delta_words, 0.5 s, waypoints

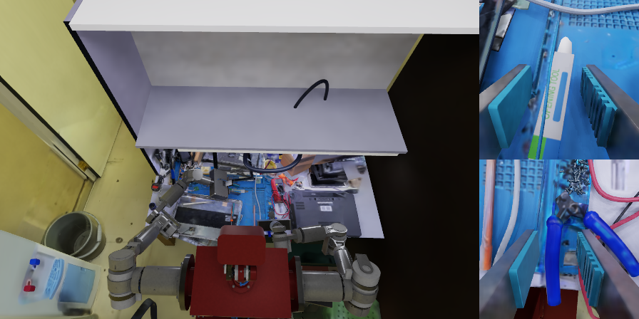R 134 1281 404, -1 93 38, 100 -1 4, 30. L -27 1308 592, 76 65 5, 7 0 -100, 36. Camera 1328, -1 86 51, 100 1 0

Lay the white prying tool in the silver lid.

R left 1 away 1 tipaway 0 open 1 L right 1 down 3 away 1 tipaway 0 open 1
